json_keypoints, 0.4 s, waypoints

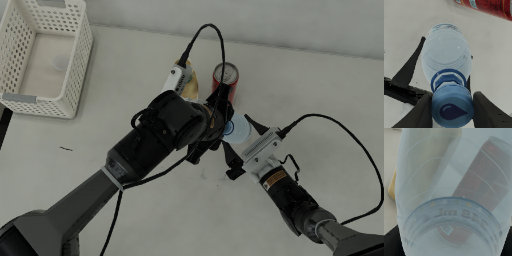R 411 -39 94, 77 60 -21, 63 -66 42, 63. L 370 2 219, 35 -29 -89, 84 -31 44, 29. Camera 89 13 931, 35 5 -93, 15 -99 0
{"right": {"points": [318.3, -110.9, 119.2, 384.3, -11.2, 76.2, 436.9, -66.0, 110.9]}, "left": {"points": [327.7, 36.9, 326.0, 390.7, -5.9, 230.1, 349.6, 9.4, 208.7]}}

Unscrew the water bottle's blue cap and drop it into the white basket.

{"right": {"points": [383.4, -151.5, 125.2, 453.2, -58.4, 89.1, 483.2, -88.0, 96.1]}, "left": {"points": [375.3, 167.1, 337.7, 438.1, 146.6, 237.0, 421.5, 152.5, 227.5]}}
